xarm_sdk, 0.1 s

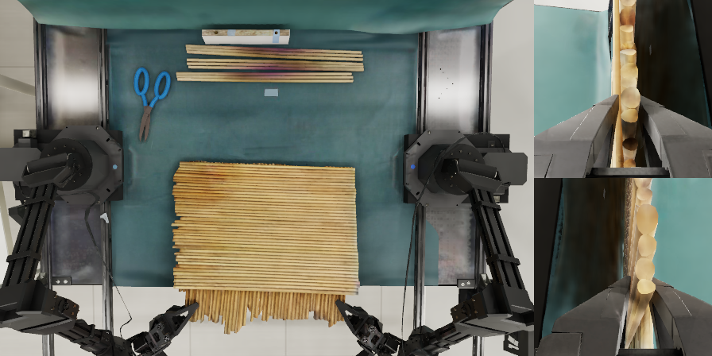R -355 -190 75, 55 83 -11, 14 3 99, 9. L -358 173 72, 55 -83 -11, -18 0 -98, 9. Camera -1 0 850, -3 -1 -100, 1 -100 1
right.set_servo_cartesian([-355.3, -190.4, 74.7, 96.1, -5.8, 145.6])
right.set_gripper_position(128)
left.set_servo_cartesian([-357.9, 173.2, 72.1, -96.1, -8.6, -145.5])
left.set_gripper_position(124)

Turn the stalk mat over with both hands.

right.set_servo_cartesian([-363.7, -180.7, 48.8, 92.9, -3.9, 146.4])
right.set_gripper_position(0)
left.set_servo_cartesian([-367.1, 167.9, 47.0, -93.3, -6.1, -146.4])
left.set_gripper_position(0)
